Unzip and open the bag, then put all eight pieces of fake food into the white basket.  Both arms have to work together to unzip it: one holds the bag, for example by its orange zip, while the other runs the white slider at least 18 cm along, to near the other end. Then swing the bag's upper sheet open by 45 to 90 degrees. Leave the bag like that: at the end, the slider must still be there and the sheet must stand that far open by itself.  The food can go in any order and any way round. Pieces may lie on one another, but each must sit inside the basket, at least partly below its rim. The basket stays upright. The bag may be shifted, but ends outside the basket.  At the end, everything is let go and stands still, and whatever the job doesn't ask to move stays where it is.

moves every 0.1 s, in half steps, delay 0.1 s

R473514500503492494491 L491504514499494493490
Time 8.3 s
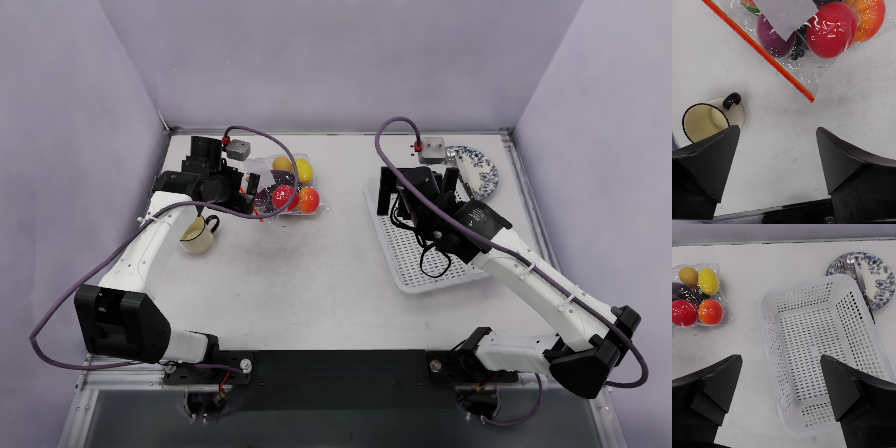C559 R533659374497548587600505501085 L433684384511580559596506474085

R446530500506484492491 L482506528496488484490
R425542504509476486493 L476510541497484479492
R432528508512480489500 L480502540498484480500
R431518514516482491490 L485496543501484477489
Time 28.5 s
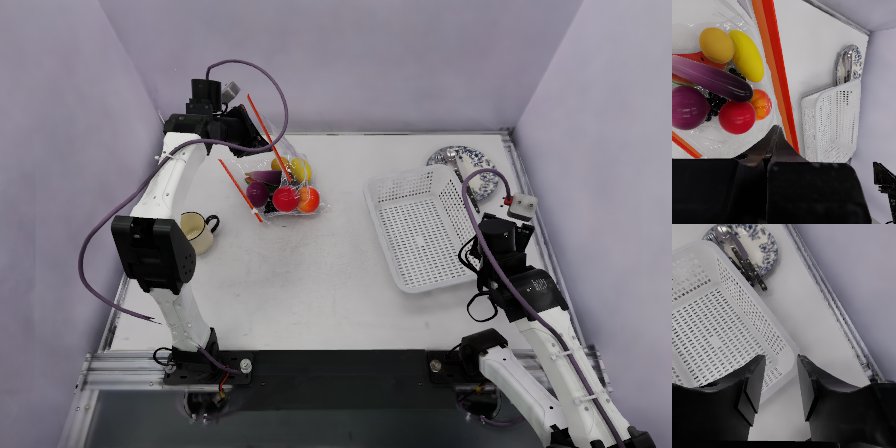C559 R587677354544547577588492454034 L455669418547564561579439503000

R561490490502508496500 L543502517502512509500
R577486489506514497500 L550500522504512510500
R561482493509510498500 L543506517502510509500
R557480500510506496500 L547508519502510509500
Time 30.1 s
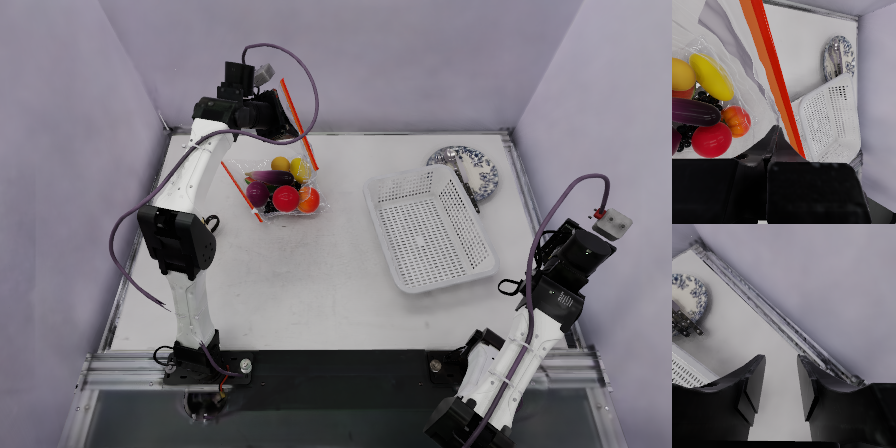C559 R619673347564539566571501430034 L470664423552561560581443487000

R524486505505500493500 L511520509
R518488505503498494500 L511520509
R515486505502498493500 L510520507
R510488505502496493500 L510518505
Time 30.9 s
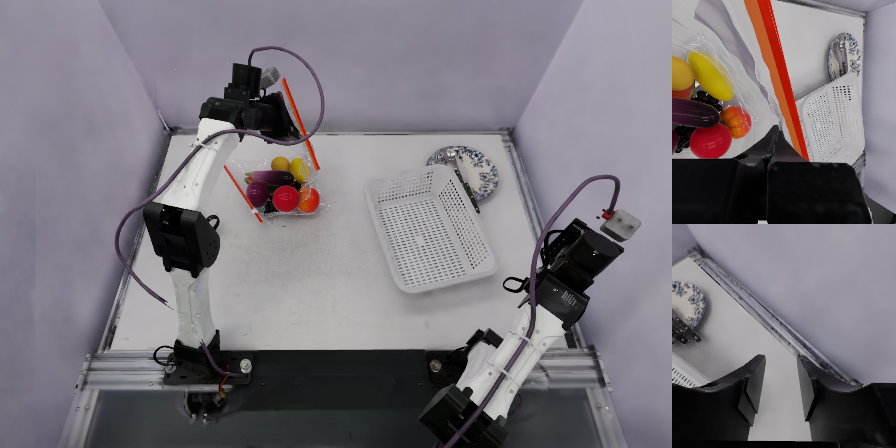C559 R621672348565537567571502430034 L472667424551563559582445489000

R504492502
R501496501
hold
hold
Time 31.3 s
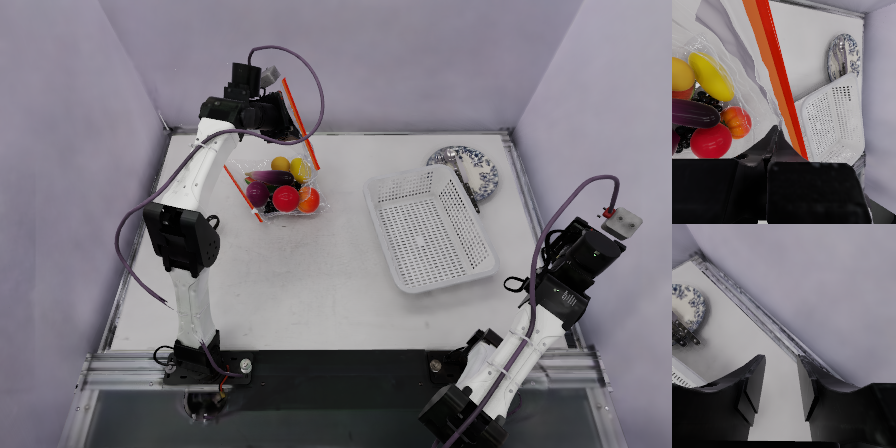C559 R622671348565535567572501430034 L472667424550563559582445488000

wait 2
L471504492
L443508482
L428510471
L418502464499492499500
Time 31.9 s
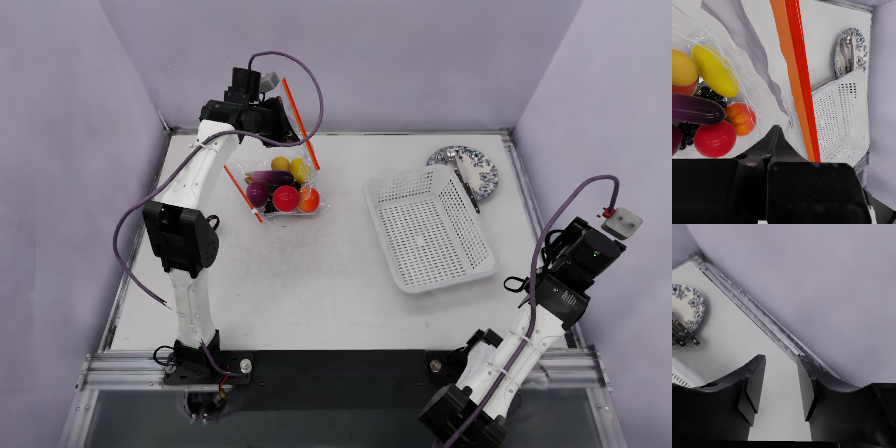C559 R622671348565535567572501430034 L467675422549568555584446492000

L428492460501484499500
L458484466504486499500
L477502466497478503514
L484520474493466507510
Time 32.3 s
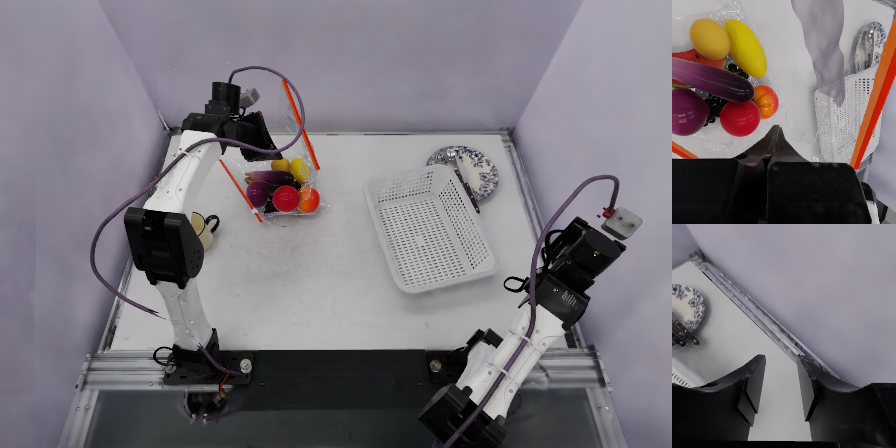C559 R622671348565535567572501430034 L458677416544570555585447499001

L483542470487454509537
L483552464484448509526
L486550467488444508540
L481546474491442508529
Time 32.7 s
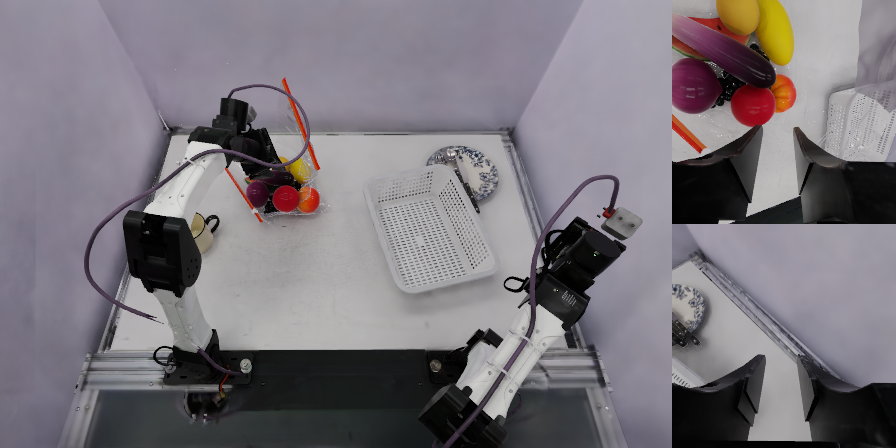C559 R622671348565535567572501430034 L456689409529580553587455521042

L484542477498440513540
L488534481504442516527
L492516485507454513516
L493508498511462512500
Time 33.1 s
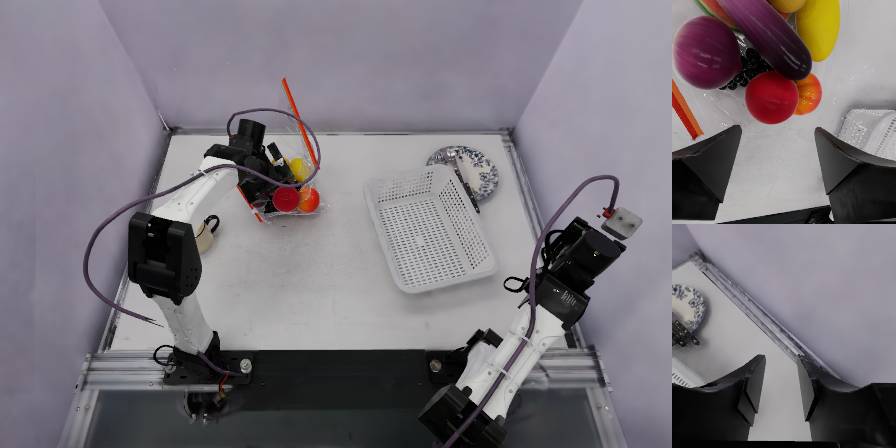C559 R622671348565535567572501430034 L456699404510585552584465542084

L488502508512468510500
L490506509511474509500
L490508507510478507500
L496510504508482506500
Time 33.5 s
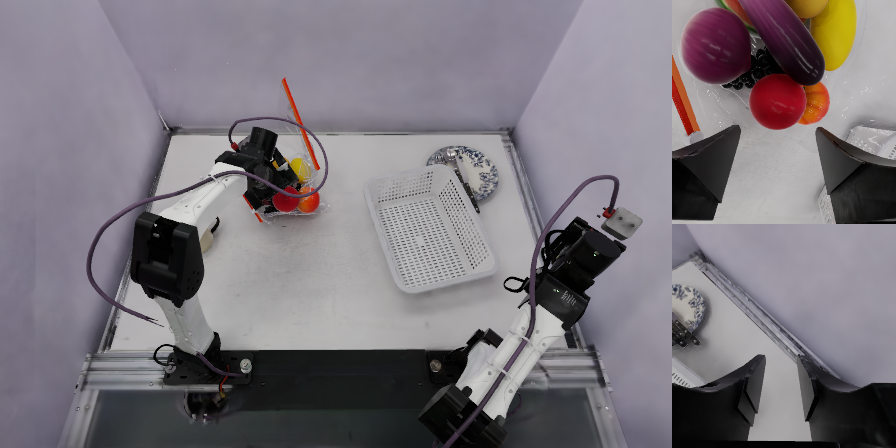C559 R622671348565535567572501430034 L455701404501584555581467549084

L494514503505484506500
L494516503505484506500
L496518504505484506500
L496522501503486506500
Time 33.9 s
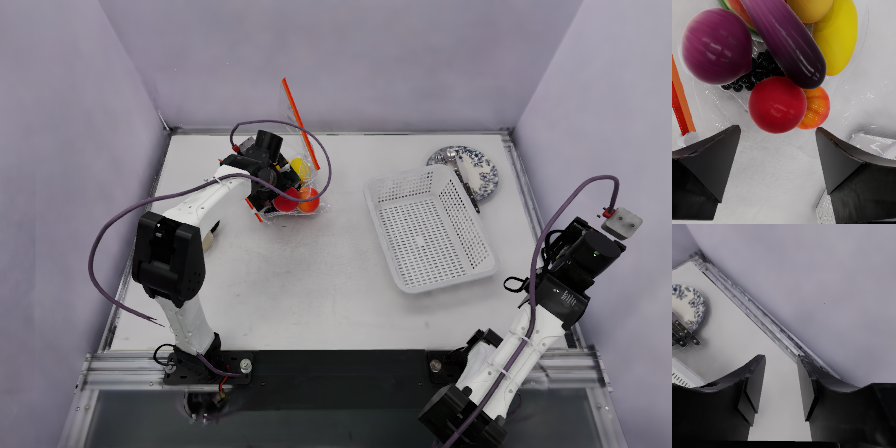C559 R622671348565535567572501430034 L456702405497582557580468551084

L494518500501488504500
L493516501501490504500
L492516500500490503500
L492516500500492503500
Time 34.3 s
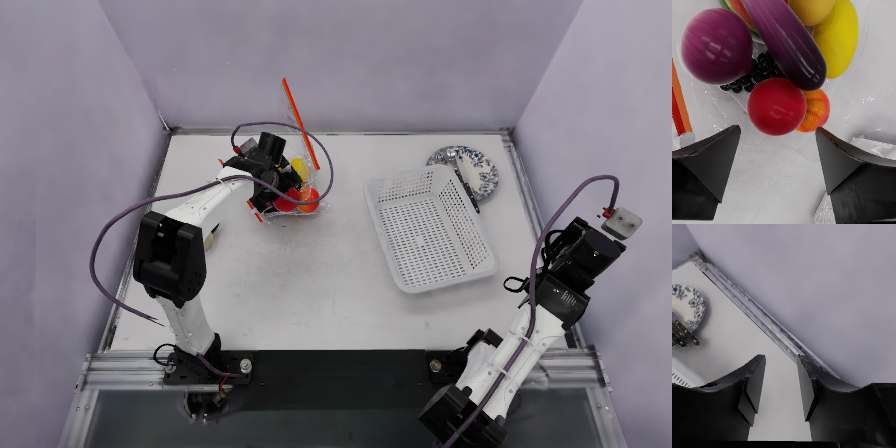C559 R622671348565535567572501430034 L456703405495582558579468552084

L493516498500492503500
L493516498500492503500
L493514498500494503500
L497508500
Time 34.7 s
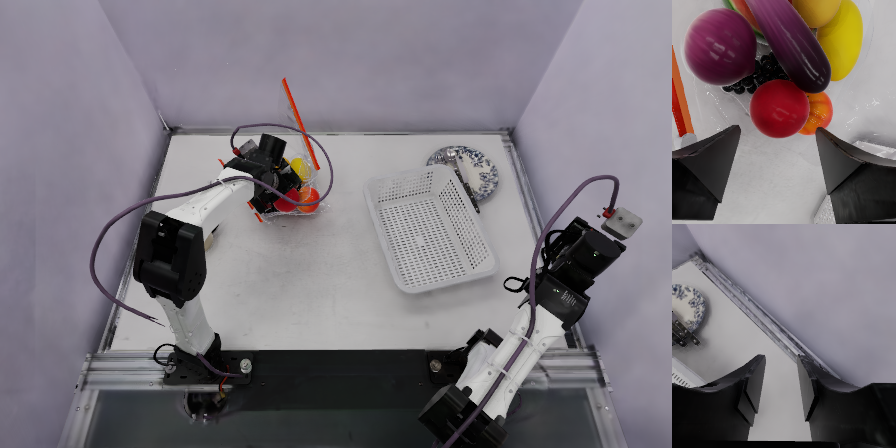C559 R622671348565535567572501430034 L455705405493582557578469554084

hold
hold
hold
hold
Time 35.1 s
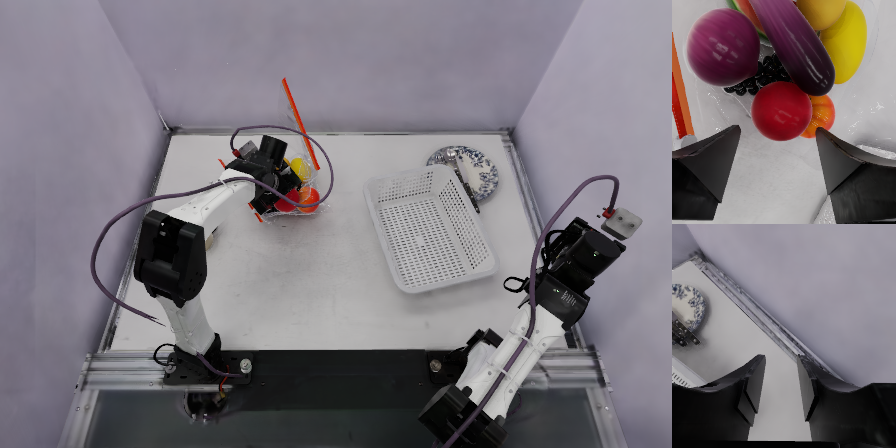C559 R622671348565535567572501430034 L455705405492581558578469555084

hold
L504512507
L509524516
L513544523
L516556526
L514546525
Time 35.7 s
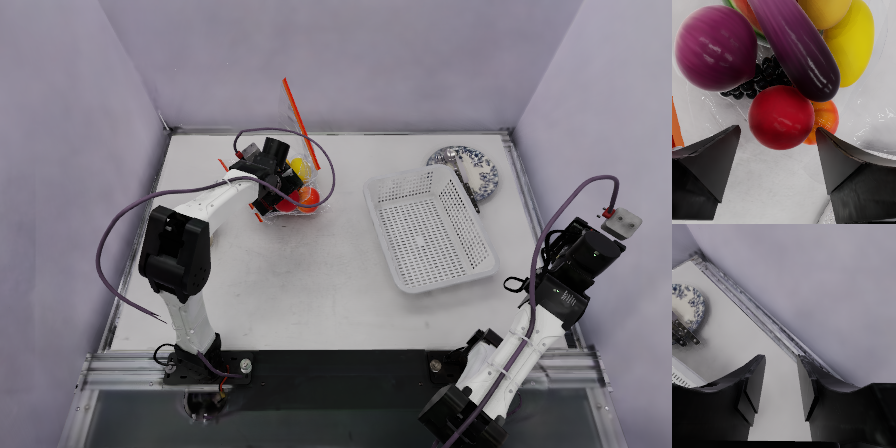C559 R622671348565535567572501430034 L456711407492582556578470555084

L510536520
L506520516
L505508514
L505506509
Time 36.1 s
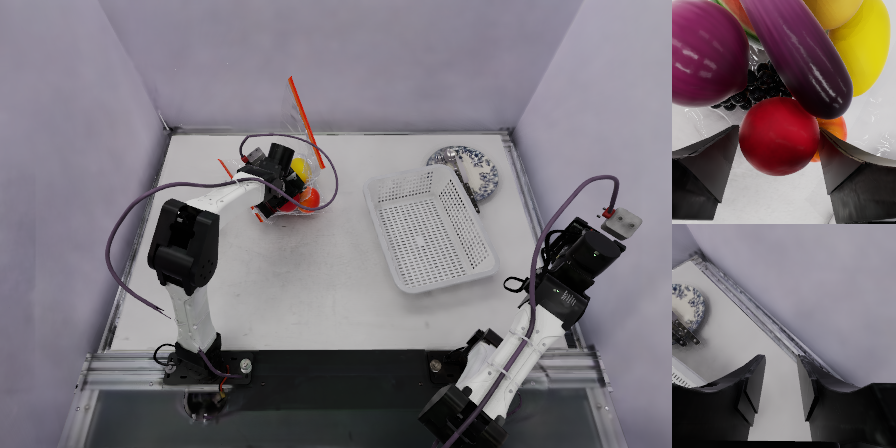C559 R622671348565535567572501430034 L457716409491581557578470555084

L504504504
L506504500
L506504500
L506504500
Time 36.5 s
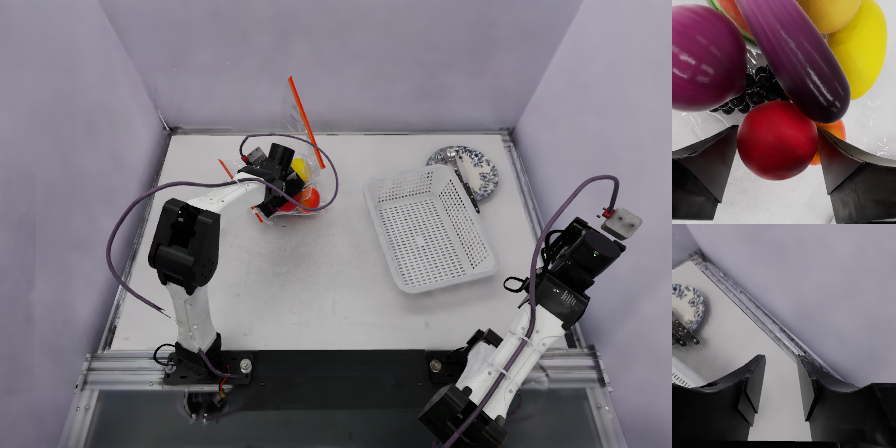C559 R622671348565535567572501430034 L457716410491581558578470555084

L506504500497502497460
L504504499497502497460
L503502497497502497460
L503502497497502497460
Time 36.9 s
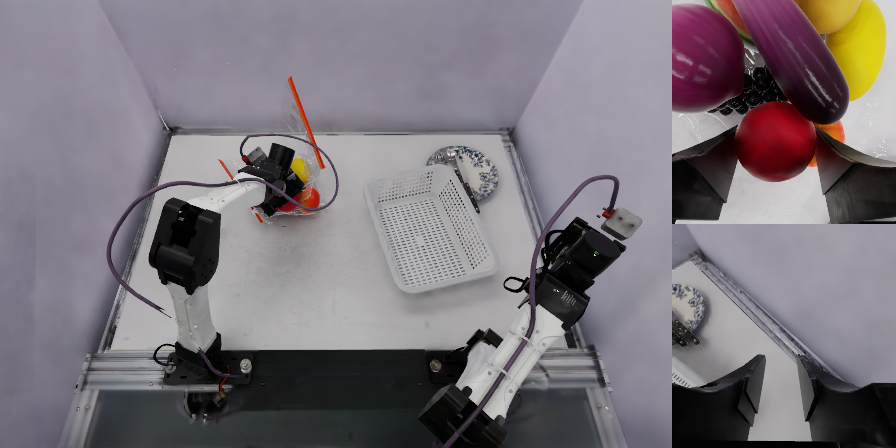C559 R622671348565535567572501430034 L457716410491581558578469555076

L503502497499502499460
L483466491
L463430483
L444396475
L431364469
